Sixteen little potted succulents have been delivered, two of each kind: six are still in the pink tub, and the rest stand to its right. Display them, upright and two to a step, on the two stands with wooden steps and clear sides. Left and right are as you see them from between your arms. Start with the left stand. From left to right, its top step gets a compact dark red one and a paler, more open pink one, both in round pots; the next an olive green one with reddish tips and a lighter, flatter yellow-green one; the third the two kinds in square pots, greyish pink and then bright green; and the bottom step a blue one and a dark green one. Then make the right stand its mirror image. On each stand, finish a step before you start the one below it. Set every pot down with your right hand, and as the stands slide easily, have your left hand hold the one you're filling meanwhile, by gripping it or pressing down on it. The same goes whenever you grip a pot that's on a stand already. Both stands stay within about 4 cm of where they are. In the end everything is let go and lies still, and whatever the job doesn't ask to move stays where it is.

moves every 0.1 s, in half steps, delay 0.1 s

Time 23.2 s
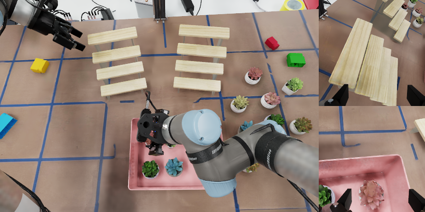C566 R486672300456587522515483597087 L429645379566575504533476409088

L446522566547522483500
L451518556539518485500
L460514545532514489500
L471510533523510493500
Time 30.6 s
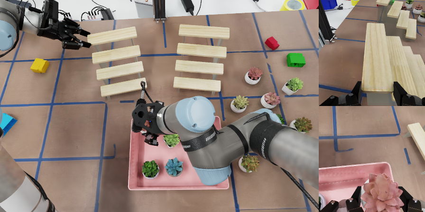C566 R482668307456587522515483597059 L428656392575564514518500402052

R442392612
R452416591
R467442566
R481466538
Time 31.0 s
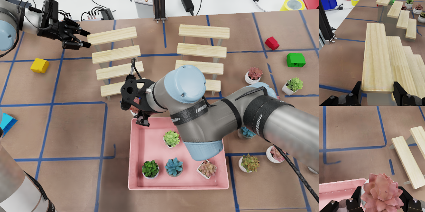C566 R477656318456587522515483597059 L428656392575564514518500402052

R489482518
R494490508
R497494505
R499496503
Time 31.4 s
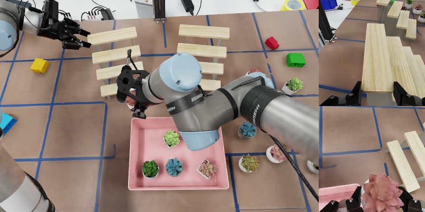C566 R475653322456587522515483597059 L428656392575564514518500402052

hold
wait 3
R497498505500502500490
R489494525500506500490
R478488554499512498490
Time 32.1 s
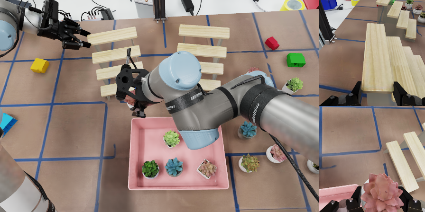C566 R475653322456587522515483597059 L428656392575564514518500402052

R462482588497518499490
R448476622497526497490
R434470652497532497490
R423468675497540497490
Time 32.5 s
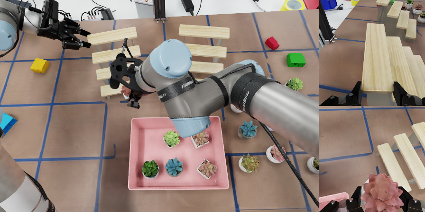C566 R471651331458588524522483596059 L428656392575564514518500402052

R413466691499544496490
R407468697499548496490
R403470698499550498490
R403476692500552500490
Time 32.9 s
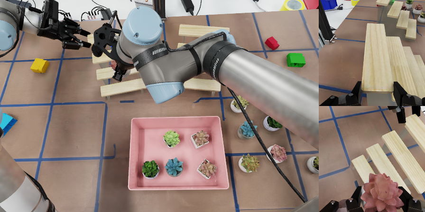C566 R462647351464588529536484592059 L428656392575564514518500402052

R407480680503552501490
R413486663503550501490
R421490644503548503490
R430496622503542503490
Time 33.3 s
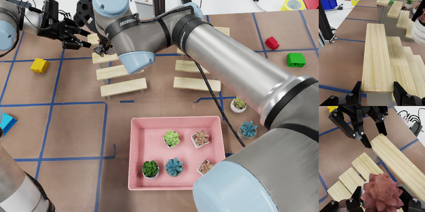C566 R449644376472588538556483581059 L428656392575564514518500402052

R440498600503538503490
R453500576503530503490
R465502554503522501490
R480502534503514501490
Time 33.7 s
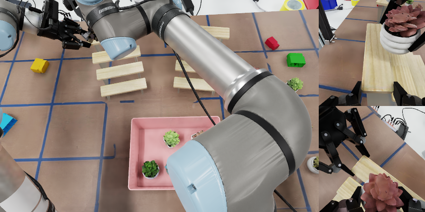C566 R442643389478587543569483570059 L428656392575564514518500402052

R487502519502508499490
R495502510
R497502505
hold
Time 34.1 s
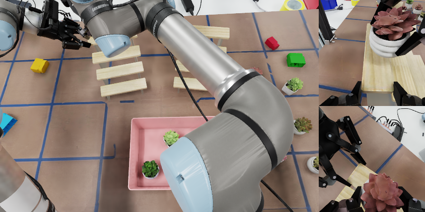C566 R440643392479587545572483567059 L428656392575564514518500402052

hold
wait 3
R496510506
R492518513
R489526518
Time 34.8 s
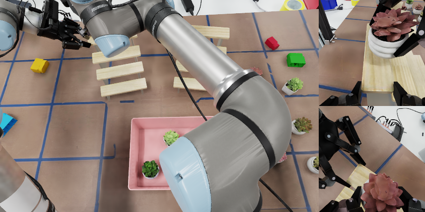C566 R440644392480587545572482567059 L428656392575564514518500402052

R489526518
R491526518
R495526516
R496522514
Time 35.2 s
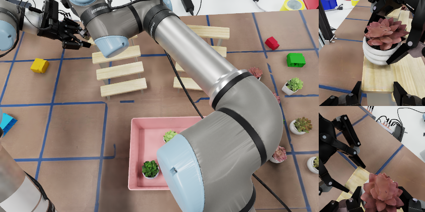C566 R438647394480587545572482567059 L428656392575564514518500402052

R499518509
R501512508501500502518
R502506506501500502517
R501502504501500502518
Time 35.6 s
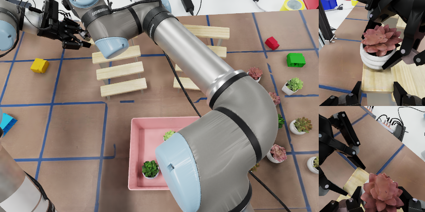C566 R438649396480587545572482567059 L428656392575564514518500402052

R503504501500500500517
R503502501500500500517
hold
hold
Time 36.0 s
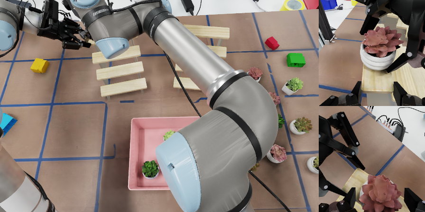C566 R438650396479587545572483567076 L428656392575564514518500402052

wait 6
R513482487
R525464475
R550436454
R572410436
R590394426
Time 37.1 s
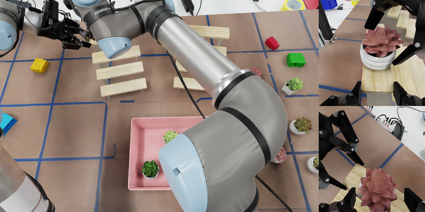C566 R441646393480587545572483567077 L428656392575564514518500402052

R605386421
R617384428500500500507
R627384433500500500507
R600414452500500500507
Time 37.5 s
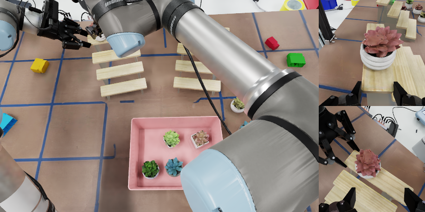C566 R453633385480587545572483567077 L428656392575564514518500402052

R570442469500500500507
R540468481
R520484491
R509492495
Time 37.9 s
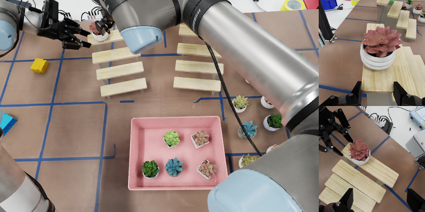C566 R463625380479587545572483567083 L428656392575564514518500402052

R506496498
hold
hold
hold
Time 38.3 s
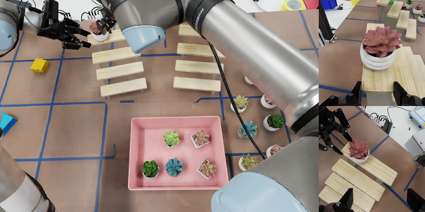C566 R464624380480587545572483567083 L428656392575564514518500402052

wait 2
R510506505500502500500
R545516517498508501500
R601534532496518501500
R669554548495530504500
R739574554493542504500
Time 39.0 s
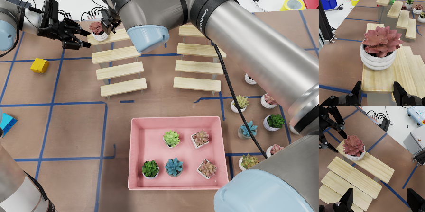C566 R469626381481587545574483565083 L428656392575564514518500402052

R706564544495536504500
R752578535493544504500
R795594519492552507500
R745576510494544506500
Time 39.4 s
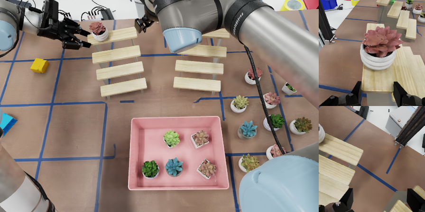C566 R496635387487588545584486552083 L428656392575564514518500402052

R791592489494554506500
R716568484496540506500
R760586459494550506500
R696564463496538506500
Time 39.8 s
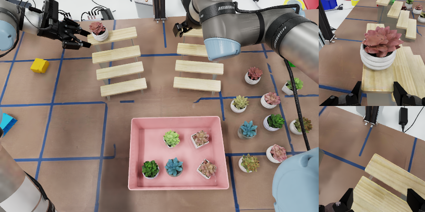C566 R528645387494590544593490535083 L428656392575564514518500402052

R743584433494548506500
R686564443496538506500
R727580409494548506500
R750592376494556508500
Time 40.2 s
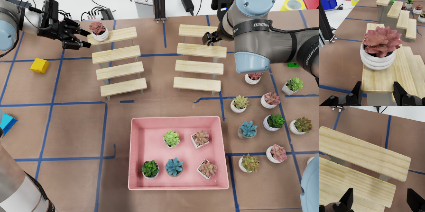C566 R554654381499591542598493517083 L428656392575564514518500402052

R702576392496546508500
R713582365496552508500
R701584348496554508500
R653566376496542508500
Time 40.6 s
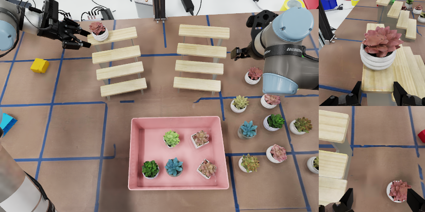C566 R581664368505592540600496497083 L428656392575564514518500402052

R645566364496544508500
R625560367498540507500
R606554375497538505500
R582542397499530504500
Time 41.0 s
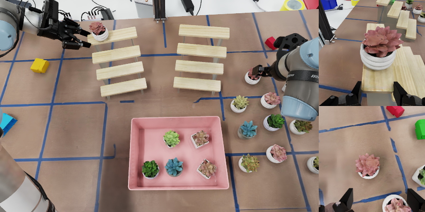C566 R600672351509592537598499478083 L428656392575564514518500402052

R553528430499520503500
R531516458501512502500
R516508478501506502500
R507504489
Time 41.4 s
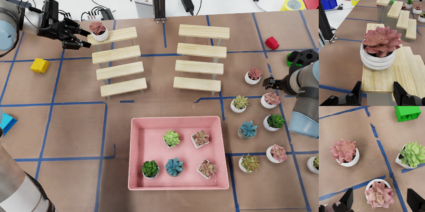C566 R607676341512593535595500469083 L428656392575564514518500402052

R503502495
hold
hold
hold
